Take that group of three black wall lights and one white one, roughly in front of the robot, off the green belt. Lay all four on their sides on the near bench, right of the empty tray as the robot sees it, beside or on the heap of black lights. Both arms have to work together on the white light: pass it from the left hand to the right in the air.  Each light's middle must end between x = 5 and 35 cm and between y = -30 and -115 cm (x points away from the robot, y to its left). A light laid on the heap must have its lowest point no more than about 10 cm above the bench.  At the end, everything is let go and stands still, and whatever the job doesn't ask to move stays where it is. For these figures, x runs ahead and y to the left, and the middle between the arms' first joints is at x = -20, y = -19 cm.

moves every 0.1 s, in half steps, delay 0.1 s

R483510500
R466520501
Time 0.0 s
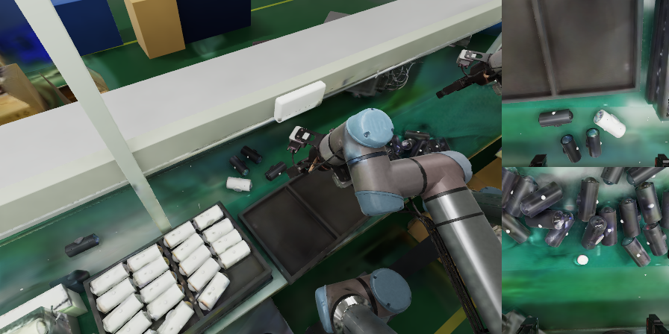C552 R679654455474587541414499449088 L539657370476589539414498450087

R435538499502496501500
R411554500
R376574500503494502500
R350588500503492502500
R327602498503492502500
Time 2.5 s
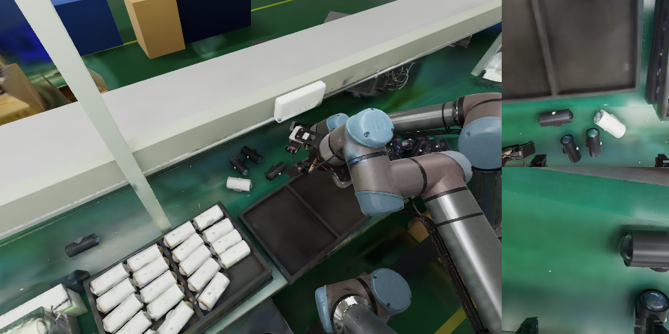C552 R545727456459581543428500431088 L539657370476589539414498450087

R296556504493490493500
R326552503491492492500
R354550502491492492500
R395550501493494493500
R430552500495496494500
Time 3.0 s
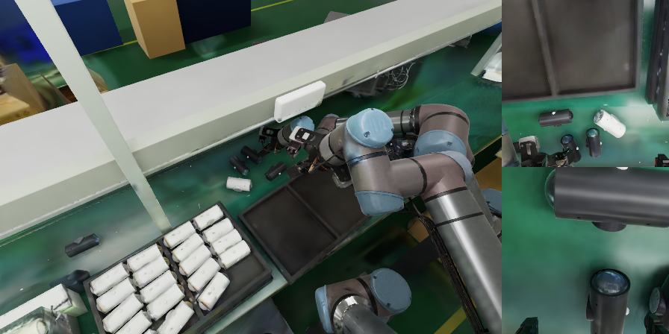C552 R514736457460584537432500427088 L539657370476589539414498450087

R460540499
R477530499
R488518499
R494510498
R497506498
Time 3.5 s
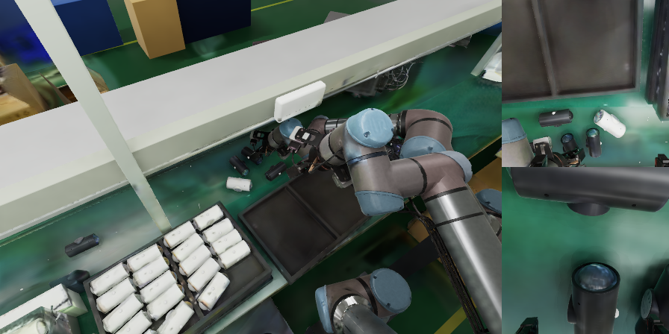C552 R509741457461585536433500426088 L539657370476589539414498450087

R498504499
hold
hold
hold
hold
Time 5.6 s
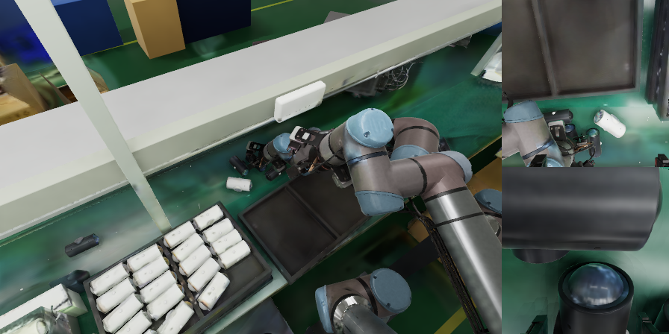C552 R507754452464585539427500432074 L539657370476589539414498450087

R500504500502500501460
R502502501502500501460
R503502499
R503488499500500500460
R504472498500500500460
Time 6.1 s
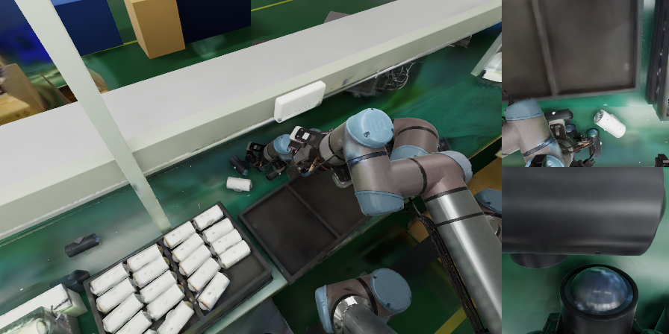C552 R507754452464584539427500432055 L539657370476589539414498450087

R505450496498500499460
R503426495498500499460
R503410495
R503406495
R501414496
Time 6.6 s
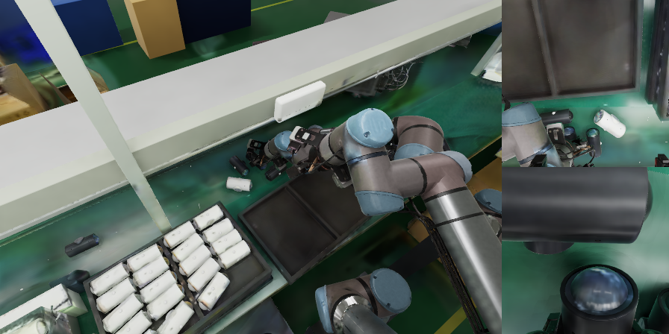C552 R508748452465585539427500432055 L539657370476589539414498450087

R501424496
R499444497
R498460499
R498472499
R497478501
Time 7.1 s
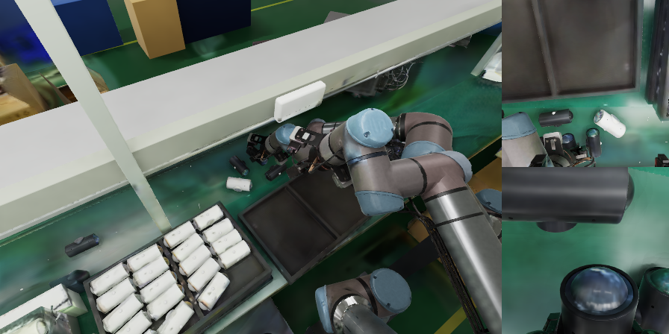C552 R508740451465585539427500432055 L539657370476589539414498450087

R497484501
R497490501
R497496501
hold
hold
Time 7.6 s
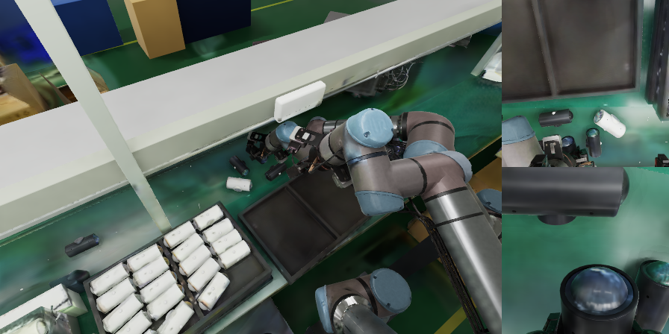C552 R508737451464585539427500432055 L539657370476589539414498450087

R500504500
R503506499
R503506499
R503506499
R503506499
R503504499
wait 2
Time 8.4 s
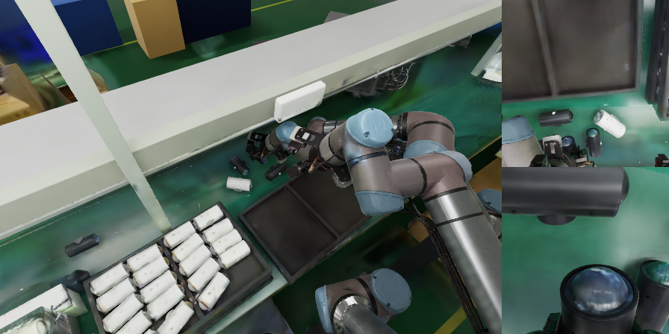C552 R508738451464585539427500432055 L539657370476589539414498450087

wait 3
R517498507 L492516509500496500500
R536498515 L483532518502490501500
R567496526502502501490 L467562534502482501500
R592488536 L454586546503476502500
R627488548502504501490 L437616564506466502500
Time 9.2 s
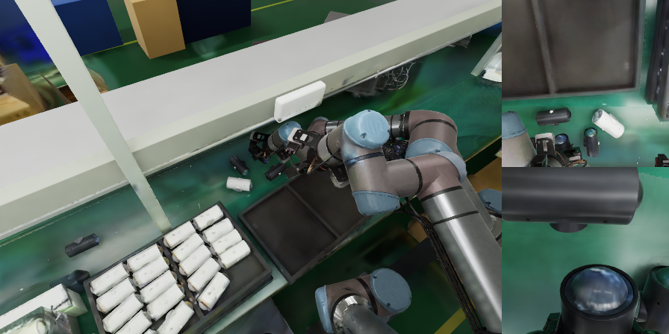C552 R513739453465585539426500432055 L537662372474589538416498446087

R653488556 L424640576506460502500
R679488564500506500490 L413662586508454503500
R697488569 L405678593507450505500
R708488574499506502490 L400686597508446506500
R716488577 L396692599508444506500
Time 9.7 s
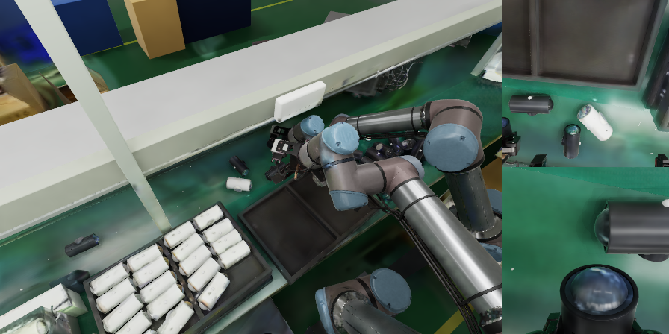C552 R535738461466585540425501434055 L526681384466587535428499430087

R719488577501506503490 L395692600508444506500
R721488578 L394694602507442507500
R722488576502506501490 L393692604507442507500
R722490576 L391690607505440506500
R722490576500506500490 L394676607502442504500
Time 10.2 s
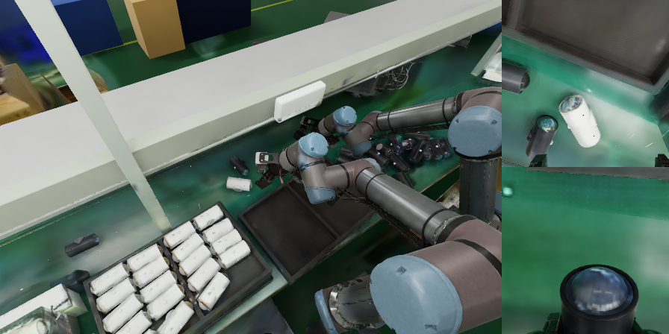C552 R571736474466585541423500436055 L509713401453585525454501411087

R722490576 L396662606501442503500
R722490576500506500490 L412644590498452499500
R722492576500506500490 L427630576497460498500
R720492575502506501490 L450608553497472498500
R720492575502506501490 L466590535498482499500
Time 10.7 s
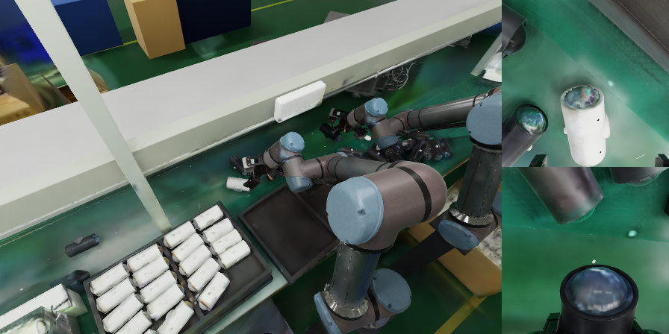C552 R605735486468585541421500439055 L496735415448585512479500402087

R721492573502506501490 L479562520498488499500
R723494574 L488538511500494500500
R723494574502506501490 L492522504
R723494574 L496510502
R721496573500506500490 L497506501
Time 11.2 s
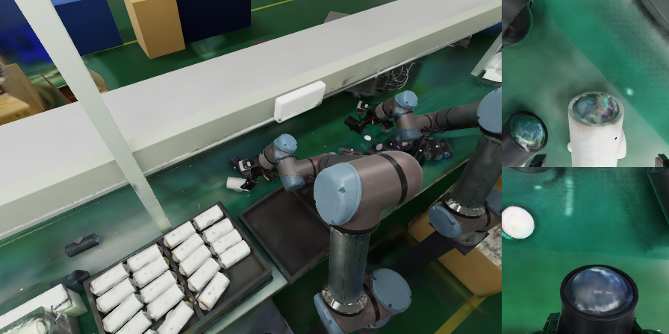C552 R635735497469585543420500441055 L493742417448585509483500401087

R721496573500506500490
R722498572500506500490
R724498573500506500490
R724500573500506500490
R724500573500506500490
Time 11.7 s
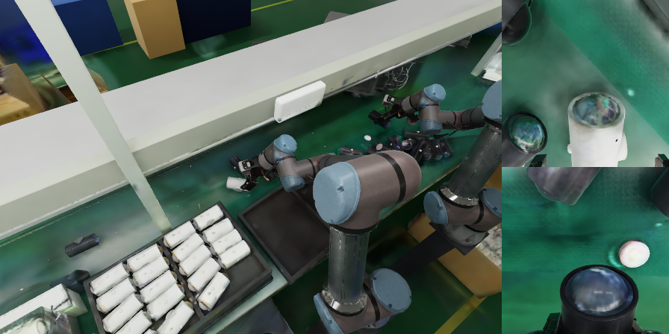C552 R668735508470585543418500443055 L493742417447585509483500401087

R724502576502506501490
R723510574500506500490
R715518572500506500490
R707526569500506500490
R680544560
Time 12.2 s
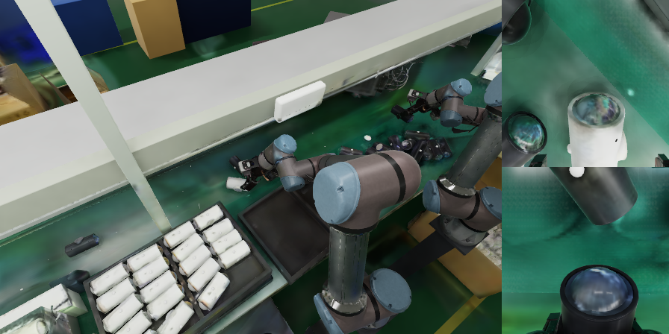C552 R701736519472585544416500446055 L493743417447585509483500401087

R656558551
R618574539
R587586528502502501490
R557580519
R535572512
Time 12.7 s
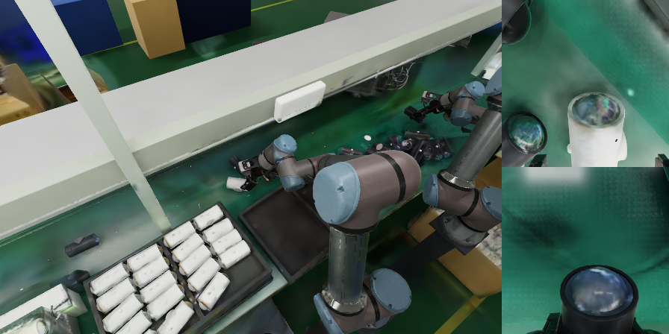C552 R724746526472585545415500447055 L493743417447585509483500401087

R519554508
R511538505
R505524503500502500523
R502516501500500500523
R500510500500500500523
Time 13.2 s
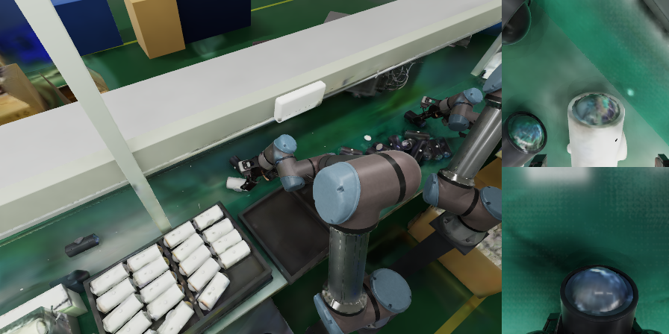C552 R726753527472585546415500448055 L493742417447585509483500401087

R500506500500500500523
R500504500500500500523
R500502500499500502509
hold
hold
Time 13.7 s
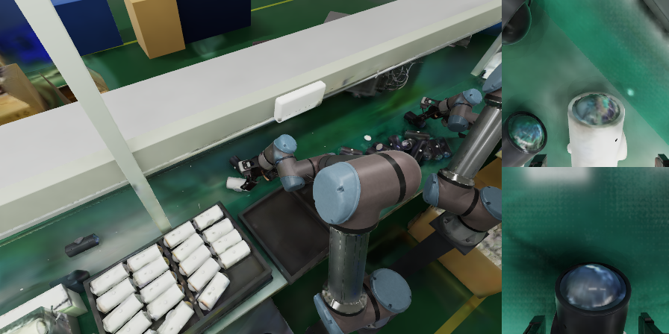C552 R726753527472585546415500448077 L493742417447585509483500401087

hold
hold
hold
hold
hold
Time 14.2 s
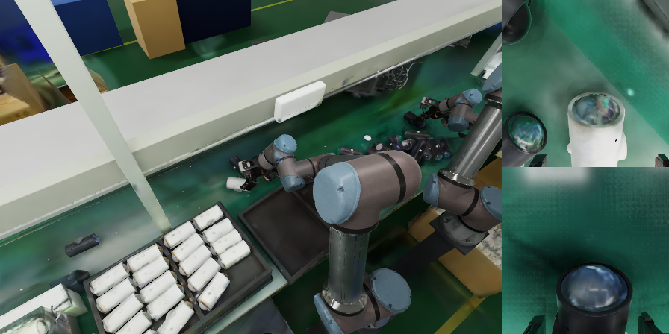C552 R726754527472585545415499448077 L493742417447585509483500401087

hold
R498480499 L507516500
R498460499 L515532503
R490426493501496498500 L518552502
R482396488501494498500 L519570501
R461384471499486497510 L514566500
R443378456499478497510 L510558500
R409388431498466499510 L506542499
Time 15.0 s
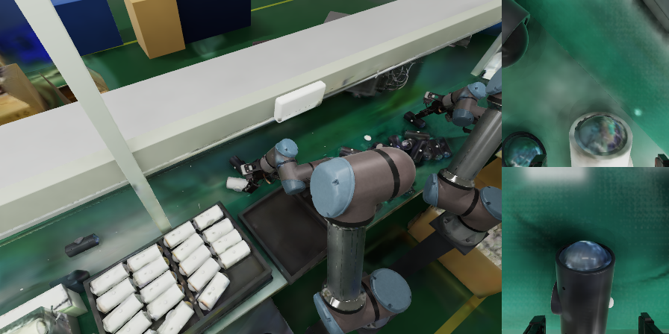C552 R724743526471585544416500446077 L495749418447585509483500401087

R381398412498456499510 L503528499
R352416387498446499506 L501518498500498500487
R333426372498438499500 L501510498500498500487
R320438363498434499500 L501508498500498500460
R313448356498432499500 L501506498498500499460
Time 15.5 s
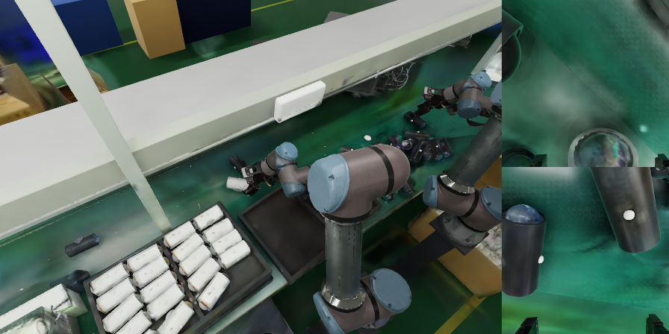C552 R707728513462585536431500428088 L495753418447585509484500401081

R310456353499432497500 L501504498498500499460
R307460349499430497500 L500502500498500499460
R307464349499432497500 L501482498500500500460
R307466347498432496500 L500462500500502500460
R307468347498432496500 L506430499500506500460
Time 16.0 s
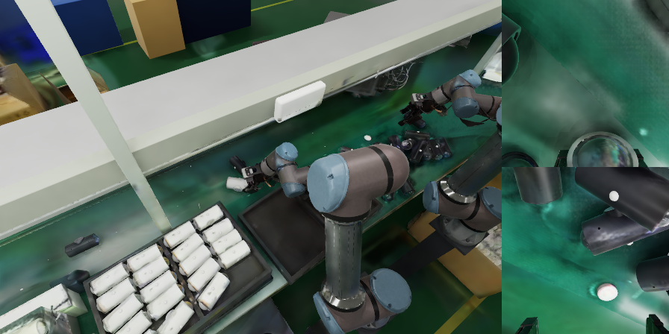C552 R675721489453586518464500407088 L496753418448585508484499401053

R309470348498432496500 L512400501502510501460
R309472348499432497500 L523390501503520499490
R310472346499432497500 L536388500503530499490
R310472349499434497500 L553404497501542498490
R310470349502434497500 L565420496500554500490
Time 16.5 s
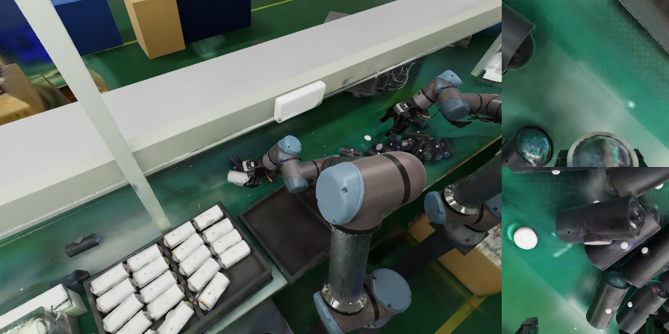C552 R649717469451587502495499400088 L498741418449585512477500403053

R310470349502434497500 L584438497500568500490
R312470350502434497500 L598450499502580501490
R320472356502438497500 L612462499502592501490
R329476364499442497500 L624472500502600501490
R351480381499450497500 L630480501502604501490
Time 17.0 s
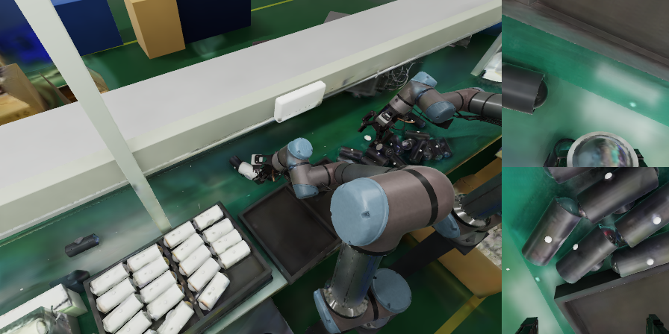C552 R618712445454588485532500405088 L513732417458585531440500420053

R370482397499456497500 L636486503502608501490
R398486419501464498500 L639490503502608501490
R420490436501472498500 L640492504500610500490
R447494457501482498500 L642494505500610500490
R468496473501488498500 L644496506501610498490
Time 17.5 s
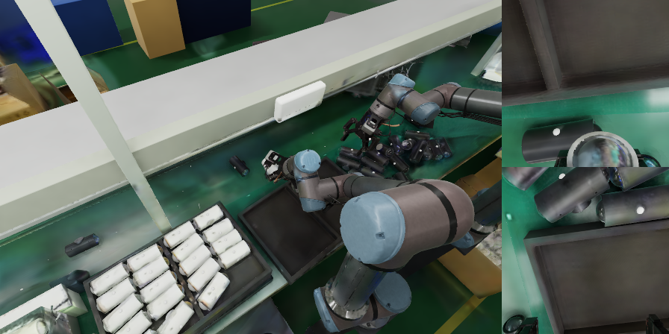C552 R602710433459588477549500413088 L531731417479586547409500459053

R484498484500494500500 L644494506503610499490
R491500492 L646494505503610499490
R496500495 L646492505503610499490
L647490508503610499490
L647484511503608499490
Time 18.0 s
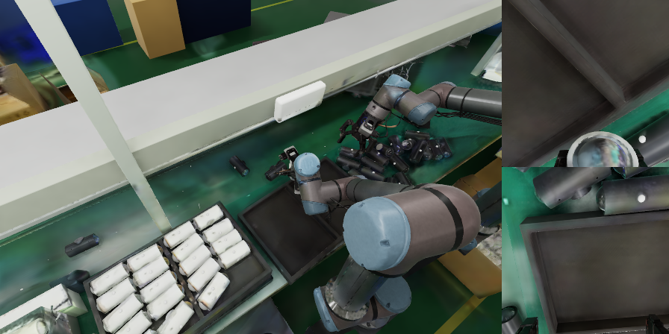C552 R599709430460588475552500415088 L555732418511586550402501521053

L647476515503608499490
L639470517503602499490
L630466519504596498490
L613466519504582498490
L597468518504572498490
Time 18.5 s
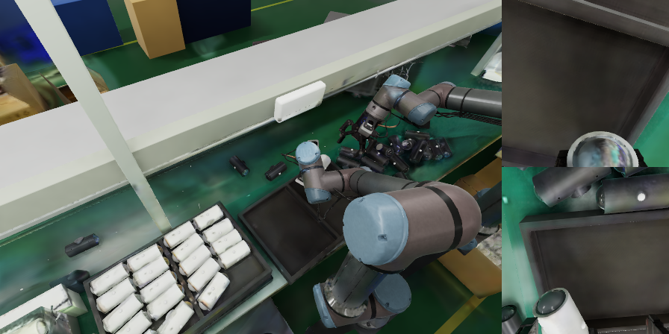C552 R599709430460588475552500415088 L576728420536586537427501568053

L578474514504556498490
L560478512503544499490
L540484508503530499490
L524488507503518499490
L514492505503510499490
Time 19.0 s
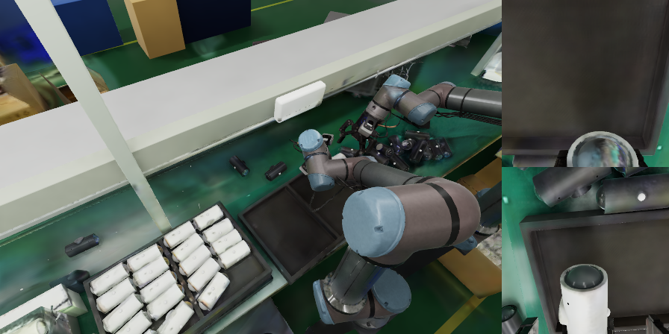C552 R599709430460588475552500415088 L585726422544585529445501583053

L507494505
L503496502
L502496501
hold
hold
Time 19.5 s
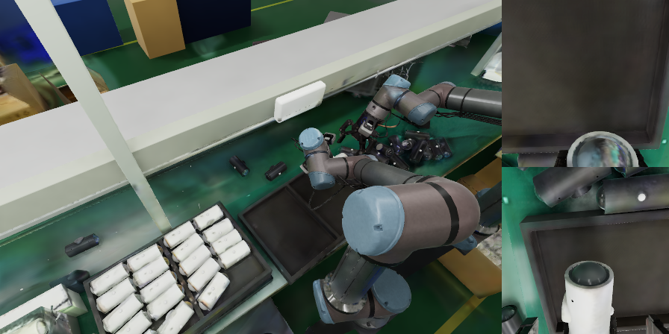C552 R599709430460588475552500415088 L587725422545585528448500585053

hold
R498516499
R496532499
R494554498
R492574497
R493580495
R495582497
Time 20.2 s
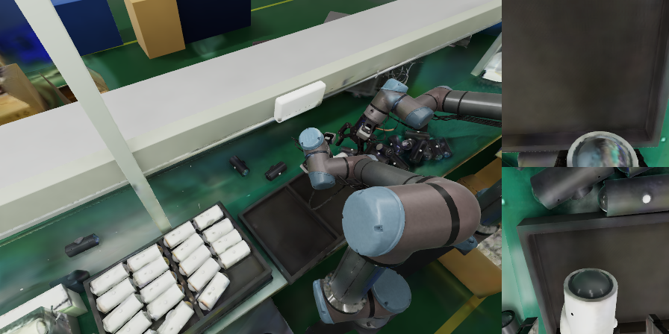C552 R598716430460588475552500415088 L587725423545585528448500585053

R497568498
R498554499
R498536499
R498522499
R498512499500498500487
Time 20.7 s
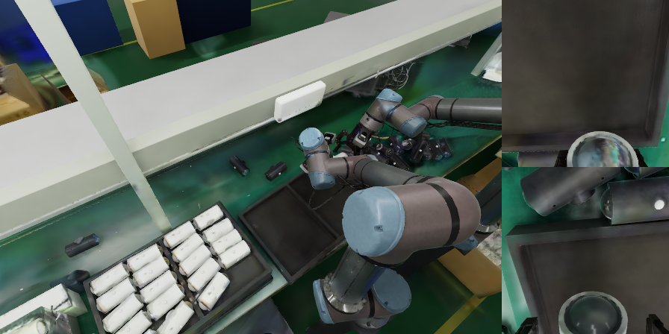C552 R598724430460588475552500415088 L586725423545585528448500585053

R498508499500498500487
R500504500500498500460
R500502500500500500460
R501502498500500500460
R500500500500500500460
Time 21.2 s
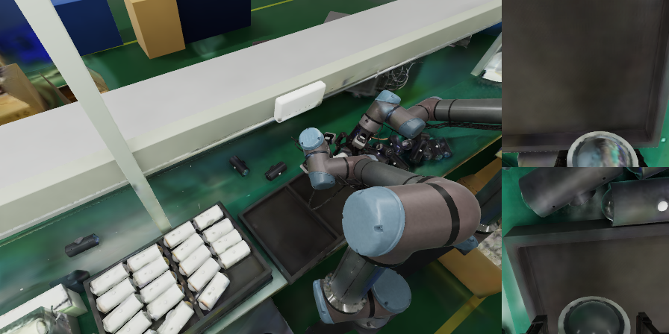C552 R598725430460588475552500415071 L586725422545585528448500585053

R500500500500500500460
R500500500500500500460
R500498500500500500460
R500498500500500500460
L500500500500500500536
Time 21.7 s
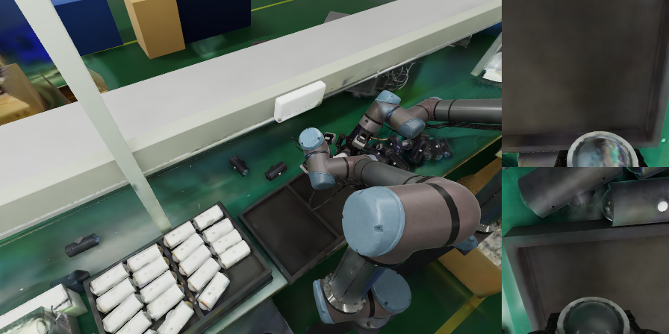C552 R598726430460588475553500415053 L586725422545585528448500585053

L500500500500500500536
L497500501500500500536
L497500501500500500536
R517494511 L481496492500498500527
R531490521500502500490 L464490485500496500512
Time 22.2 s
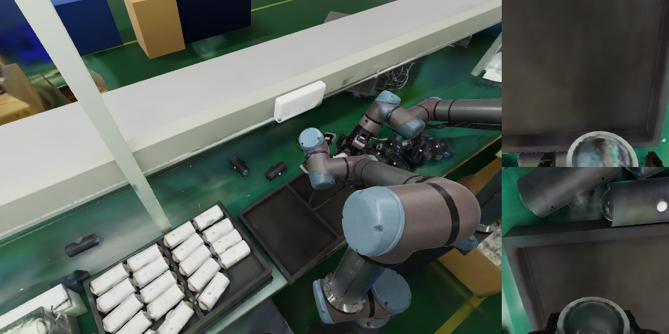C552 R598726430460588475553500415053 L586725422545585528448500585088

R559476538500508500490 L434486484500486500500
R579462551500514500490 L408484486500478500500
R606440565500524500490 L374490501500456500500
R626422578500532500490 L347498515500438500500
R647412590499542502490 L323508532500420500500
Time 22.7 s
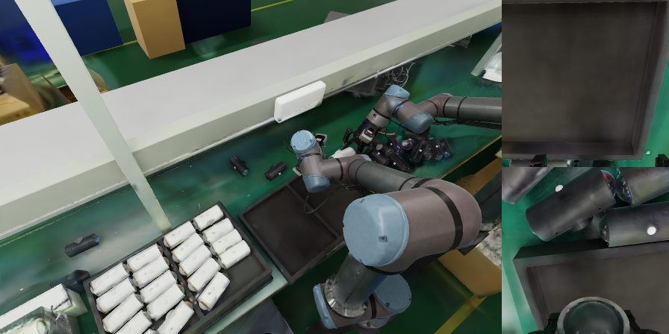C552 R607721436459588477548500412053 L576724421543585532440500580088

R663410602499548502490 L307518545500408500500
R676422611499554502490 L300524555502400501500
R686436615499558502490 L297526560502394501500
R692460619500560500490 L296530562502392501500
R697478622500560500490 L295530563503392499500
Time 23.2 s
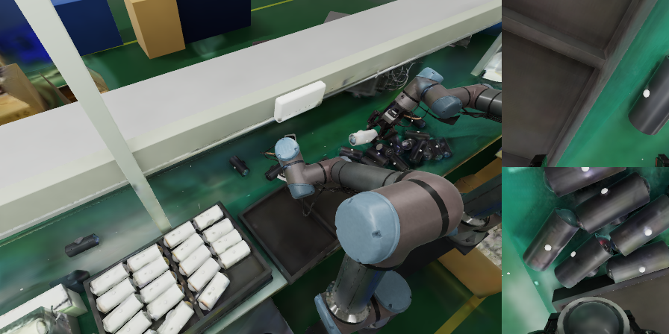C552 R634708453453588489522500402053 L545727428521585548408500539088

R700496622500560500490 L295532563504392501500
R702510623500560500490 L296534562504390501500
R702520623500560500490 L300534560504392501500
R702528623500560500490 L304534557503394499500
R701536625500560500490 L319530553502402501500
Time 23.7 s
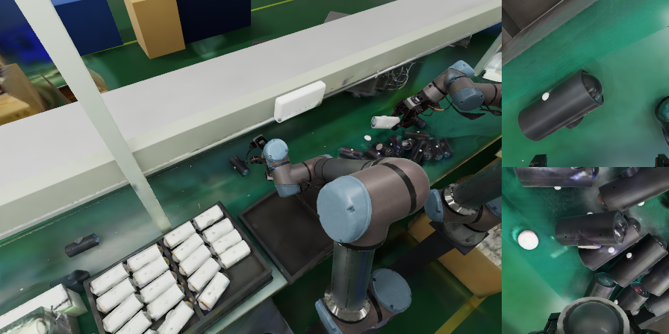C552 R660708470452588503494500400053 L518732437494585553401500489088

R701542625500558500490 L332528548500410500500
R702546623500558500490 L360534538500426500500
R701550625500558500490 L385542530498440499500
R702552626500558500490 L420546521500458500500
R701554625500558500490 L447550514500472500500
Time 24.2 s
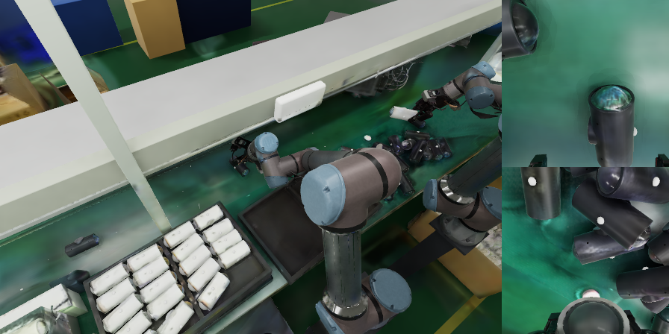C552 R693714491456588518461500408053 L493738444471585544416500446088

R701558625498558499490 L468538507500484500500
R700562622498558499490 L482524505500490500500
R700568622498558499490 L491512503
R698572621501556498490 L494506501
R692582619501556498490
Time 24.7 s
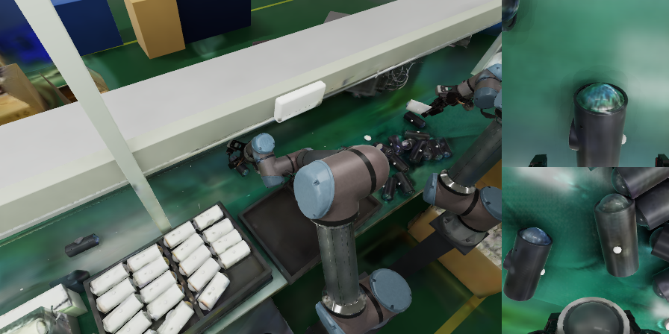C552 R720722508463588529438499422053 L489743445468585542420500440088

R689590617501554498490
R669602603500548500490
R648612591500544500490
R614616568500534500490
R583616549500524500490
